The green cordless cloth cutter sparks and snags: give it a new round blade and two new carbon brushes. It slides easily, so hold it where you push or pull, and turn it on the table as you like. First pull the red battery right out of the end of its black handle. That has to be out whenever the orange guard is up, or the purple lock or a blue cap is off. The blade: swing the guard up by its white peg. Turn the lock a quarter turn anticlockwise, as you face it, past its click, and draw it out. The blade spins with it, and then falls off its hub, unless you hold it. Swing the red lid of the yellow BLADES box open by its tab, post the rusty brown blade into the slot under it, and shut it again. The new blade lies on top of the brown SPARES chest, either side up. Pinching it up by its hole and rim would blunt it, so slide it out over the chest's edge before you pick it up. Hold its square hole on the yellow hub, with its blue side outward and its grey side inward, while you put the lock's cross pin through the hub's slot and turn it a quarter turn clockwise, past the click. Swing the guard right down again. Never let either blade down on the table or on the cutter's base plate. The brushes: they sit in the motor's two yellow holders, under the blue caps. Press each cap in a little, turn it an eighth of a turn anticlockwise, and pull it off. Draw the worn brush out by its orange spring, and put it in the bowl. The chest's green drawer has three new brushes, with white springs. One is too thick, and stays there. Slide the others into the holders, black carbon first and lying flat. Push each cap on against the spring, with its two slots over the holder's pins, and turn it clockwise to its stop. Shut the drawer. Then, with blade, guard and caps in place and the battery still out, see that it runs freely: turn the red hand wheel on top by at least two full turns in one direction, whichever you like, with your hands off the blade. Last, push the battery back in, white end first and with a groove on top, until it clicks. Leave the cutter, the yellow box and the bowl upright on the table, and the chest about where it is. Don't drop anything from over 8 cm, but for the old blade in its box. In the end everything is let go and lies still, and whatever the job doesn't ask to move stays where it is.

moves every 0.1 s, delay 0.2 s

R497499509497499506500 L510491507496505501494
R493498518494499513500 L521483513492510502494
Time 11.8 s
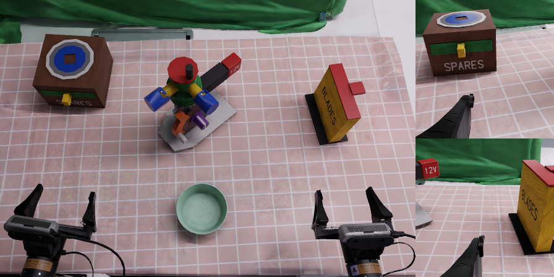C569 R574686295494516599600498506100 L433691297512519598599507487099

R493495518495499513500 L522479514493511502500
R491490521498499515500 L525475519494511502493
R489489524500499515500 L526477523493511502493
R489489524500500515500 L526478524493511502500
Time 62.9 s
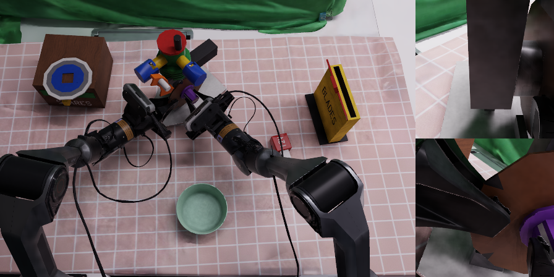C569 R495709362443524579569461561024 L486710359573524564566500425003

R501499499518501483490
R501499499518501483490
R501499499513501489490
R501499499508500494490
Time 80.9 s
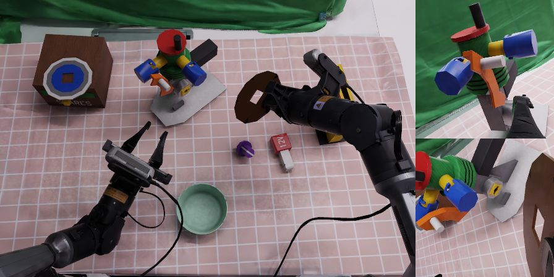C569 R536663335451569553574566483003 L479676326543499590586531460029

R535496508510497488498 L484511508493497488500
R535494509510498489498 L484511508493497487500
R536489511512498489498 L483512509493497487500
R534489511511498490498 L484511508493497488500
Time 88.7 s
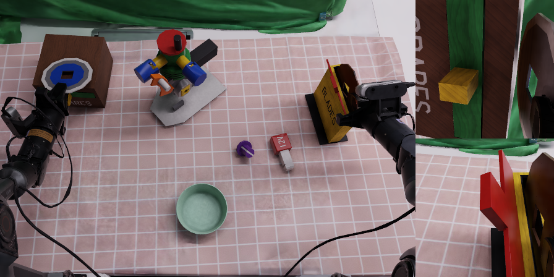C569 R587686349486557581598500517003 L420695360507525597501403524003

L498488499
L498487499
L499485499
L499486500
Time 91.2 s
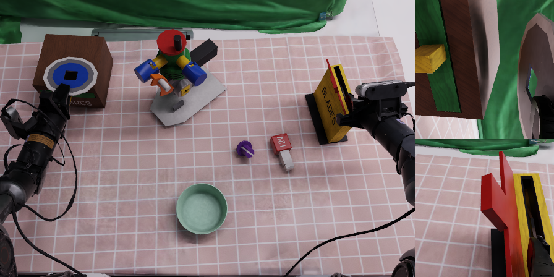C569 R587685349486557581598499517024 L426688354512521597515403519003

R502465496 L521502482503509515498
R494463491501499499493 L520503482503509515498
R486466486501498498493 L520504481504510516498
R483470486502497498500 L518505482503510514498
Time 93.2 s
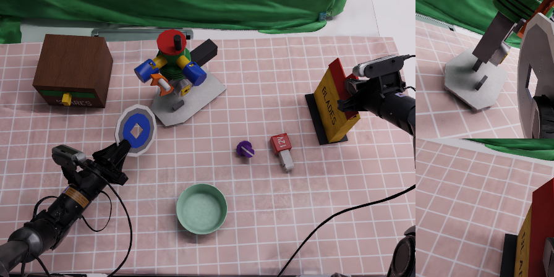C569 R585682355474564572594500534000 L462693324555515582577452458003

R510520505 L535512523509514516498
R506513502 L532513529508512514498
R505507501 L529514529507510513498
R504506501 L527517529505509512498
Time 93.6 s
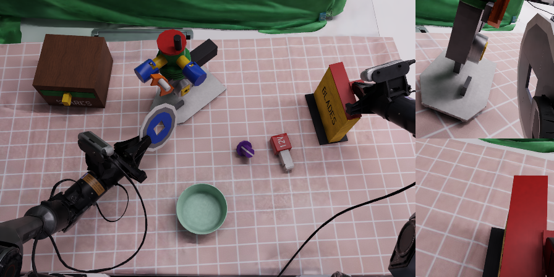C569 R590688356473564572593500536000 L473695329565516574575471441003

R504506501 L526519530504509512498
R504506501 L526521532504508511498
R504505501 L518518521502506509498
R503503501 L515518519502505508498
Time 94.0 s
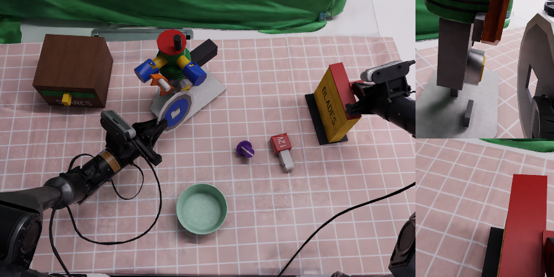C569 R590688356473564572594500535000 L482698341570517569571485432003

R501502500 L513518519502505507498
L514518521502505507498
L512517518501504507498
L509515512500503506498
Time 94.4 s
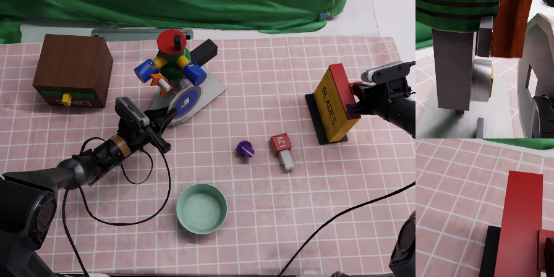C569 R591689357473564572594500534000 L486701349572518567569494428003

L504514509499502504498
L500512507498502503498
L498511507498501503498
L496510507498501503498
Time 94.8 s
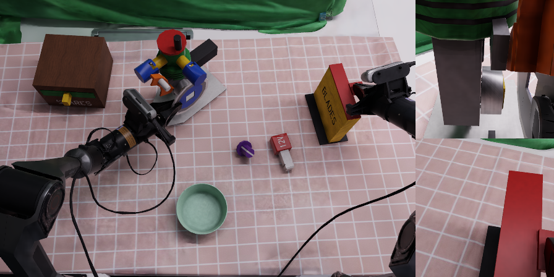C569 R591689357473564572594500534000 L489702353573519565567498426003

L495511508497500502498
L494511508497500502498
L495511508497500502498
L496511506497500502498
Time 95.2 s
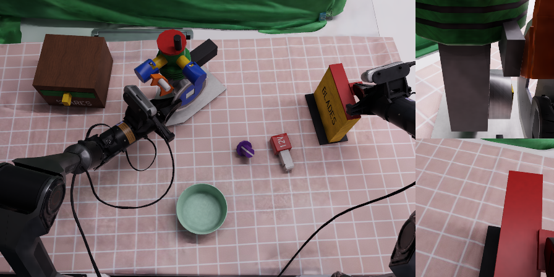C569 R591689357473564572594500534000 L488703356574519565566500425003

L497510503497500501498
L498510501497500501498
L498510500497500501498
L499509500497500501498
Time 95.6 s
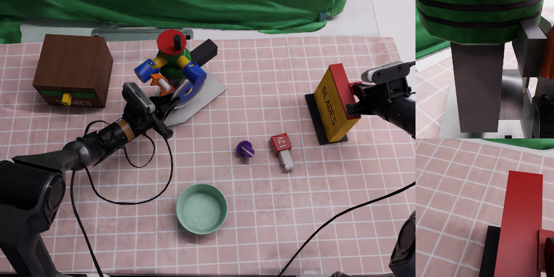C569 R591689357473564572594500534000 L487703357574519564566501425003

L499508500497500501498
L499507500
L499505500
L499503500
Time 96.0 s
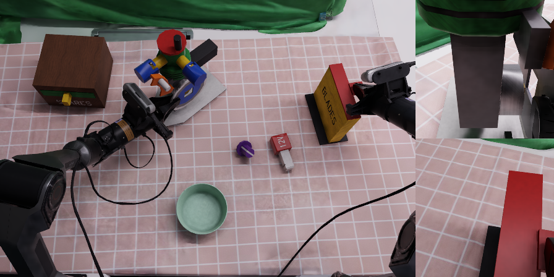C569 R591689357473564572594500534000 L487705357574521564565500424003

hold
hold
hold
hold
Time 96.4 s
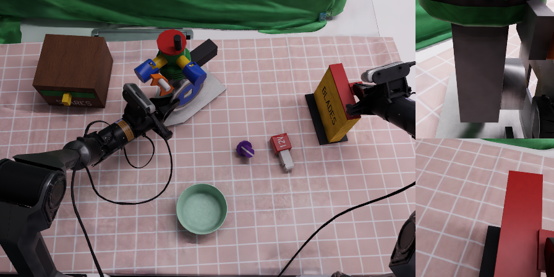C569 R591689357473564572594500534000 L487706357574522564566500424003

R491488498500500500514 L499500502
R482476495500499501506 L498500503500499500498
R478469494 L498500503
R469477492500498502500 L499501502
R462486490499497503506
R458494487499497503506
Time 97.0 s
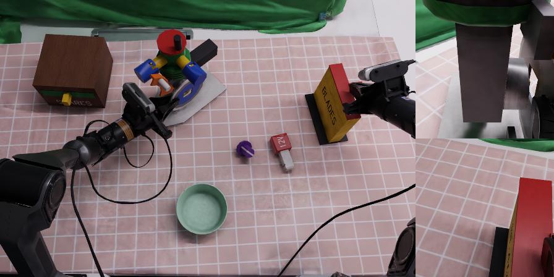C569 R587685355474564572594501533003 L487706358573522564566500425003

R470498490
R472502489499500501505 L499499502
R470505488498500501505 L498499502
R464508485497500502500 L498499503
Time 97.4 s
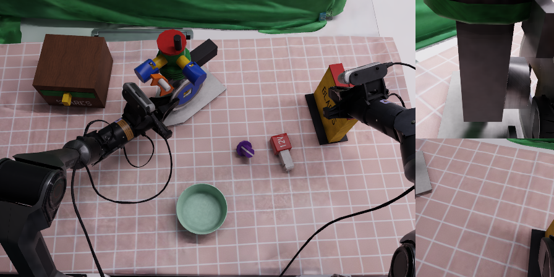C569 R574684351468565569593506537008 L487706358573522564566500425003

R474504490 L499500502
R477509490498500500508 L499501501
R476514489497501499508 L499501501
R471520487495501499500 L498501502
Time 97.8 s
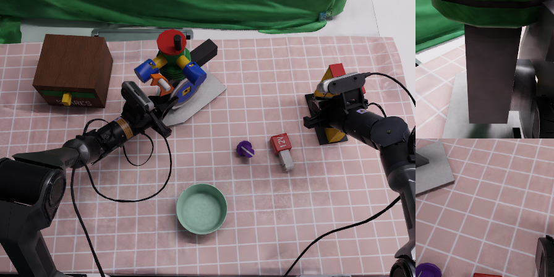C569 R564688346467567566592510537013 L486706359573522565566500425003

R479513491497501499500
R481514491496501499510
R479517489495500499510
R474523486493501499505
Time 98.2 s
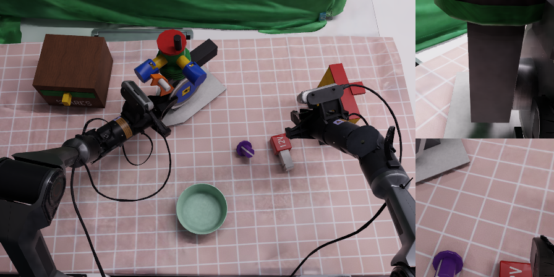C569 R556695342468572562593511536021 L486706359573522564566500425003

R481518490495500499500
R480517488494500500512
R476515484493500500512
R472516480491500501506
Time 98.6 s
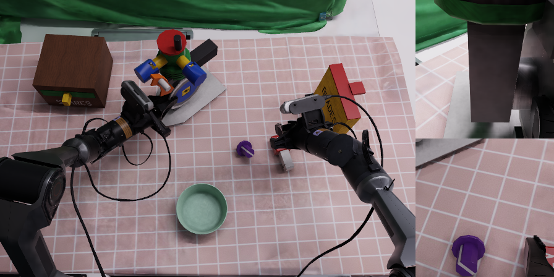C569 R549701337468577556593513535031 L486706359573522564566500425003

R479513485493500500500
R483513488495500500510
R485512490496500500510
R485512491497500499506
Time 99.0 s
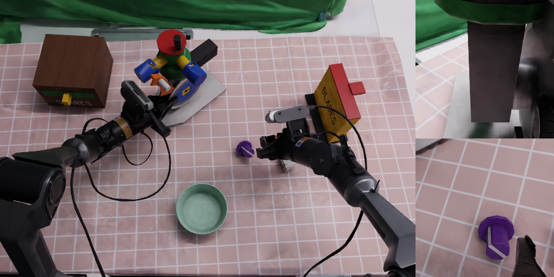C569 R542706331468581548593517533042 L486706359573522564566500425003

R487509493
R489507495499500500500
R492505497
R492504498499500500500
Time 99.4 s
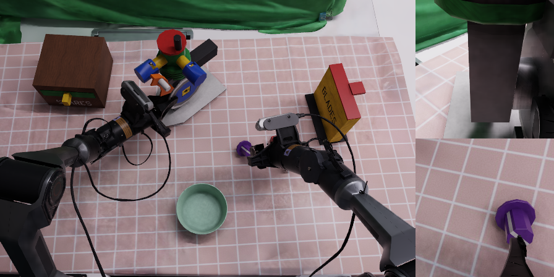C569 R538711327468584545593519532050 L486706359573522564566500425003

R492504498
R492504498
R492504499500500500500
R494502500
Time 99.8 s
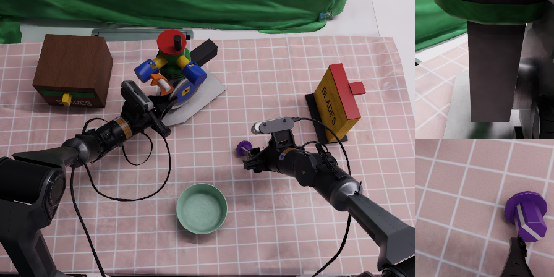C569 R536713325468584543593520531050 L486706359573522564566500425003

R496500501
R498499502
R498499503
R498498503
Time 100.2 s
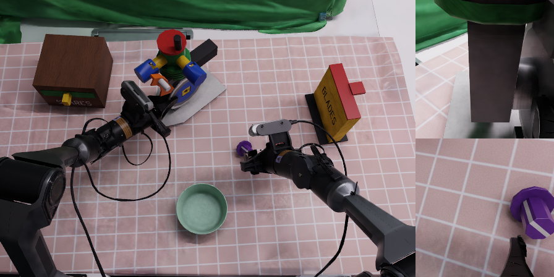C569 R534714324468585542593520530050 L486706359573522564566500425003

R498498503
R498498502
R499498502
R499498502
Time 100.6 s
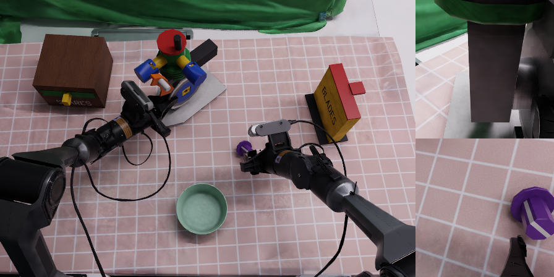C569 R534714324468585542593519531050 L486706359573522564566500425003

R499498502
R499498502
R499498502
hold
hold
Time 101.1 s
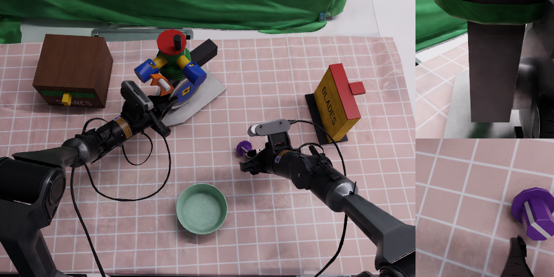C569 R534714324468585543593519531050 L486706359573522564566500425003

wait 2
R496509505
R492518511
R490524514
R490522514
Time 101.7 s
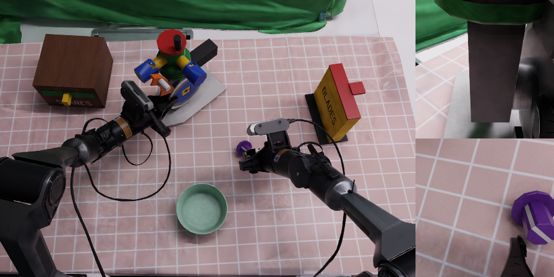C569 R534715326469585543593519531050 L486706359573522564566500425003

R492517511
R495509507
R497503503
hold
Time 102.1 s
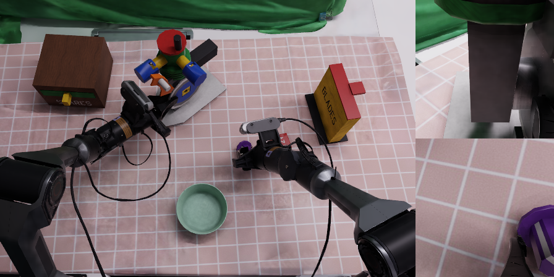C569 R531723329469585542593519531050 L486706359573522564566500425003

hold
hold
hold
R500500500500500500460
R500500500500499500460
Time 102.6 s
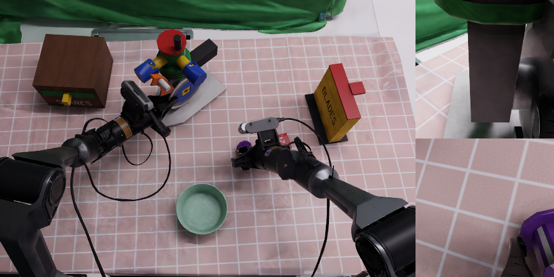C569 R530723330469585543593519531050 L486706359573522564566500425003

R500500500500499500464
R500500500500500500477
R501500500500500500477
R501500500500500500477
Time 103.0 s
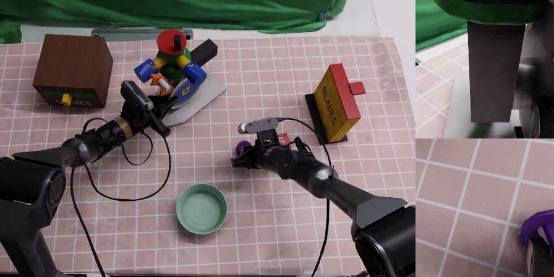C569 R530723330468585543593519532024 L486706359573522564566500425003

hold
hold
R500487500
R500473499
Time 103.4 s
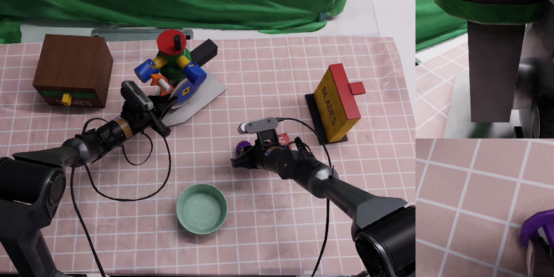C569 R530723330468585543593519532024 L486706359573522564566500425003

R500476499
R501485499
R501495498
R501497498
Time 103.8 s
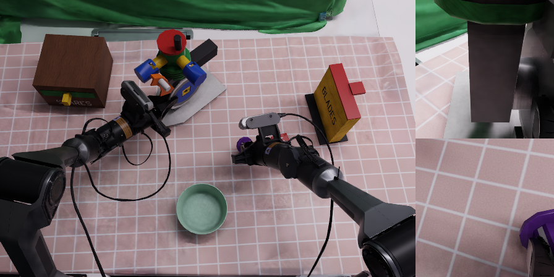C569 R530717330468584543593519531024 L486706359573522564566500425003

R501497499
R501497499
R500497499
R500498499
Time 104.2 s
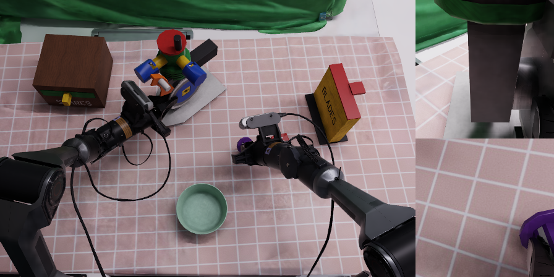C569 R530717330468585542593519531024 L486706359573522564566500425003

hold
hold
hold
R494500507506497498490 L501499499
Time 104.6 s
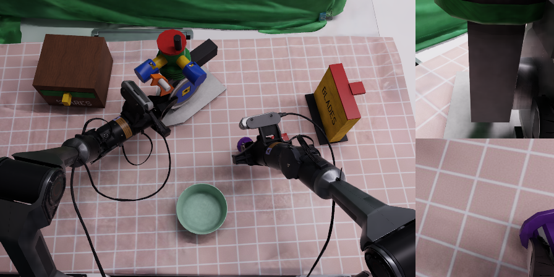C569 R530716330468585543593519532024 L486706359573522564566500425003

R488500514513493497490 L503498498501500500498
R484499520518491496490 L503499498
R483500522520489495490 L503499498
R483502520520490494490 L503499498
R483503518521490494490 L502499498
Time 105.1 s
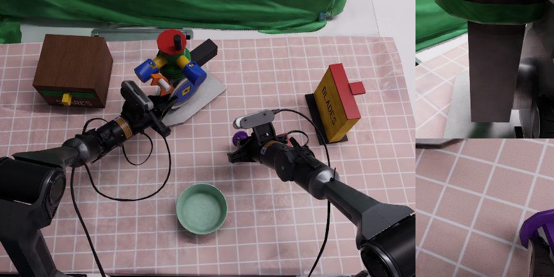C569 R527715334467579551591512540024 L486706359573522564566499425003

R484504516521490494490 L502499498
R485504515521491494490 L502499498
R485504514521491494490 L502499498
R485503513521490493490 L502499498
